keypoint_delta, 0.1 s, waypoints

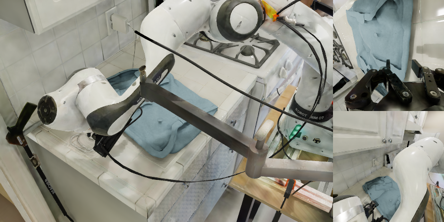R -149 766 738, 38 73 57, -57 67 -47, 51. Camera 864, 0 69 72, 100 0 0

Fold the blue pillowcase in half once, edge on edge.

R515434491499498499505494505
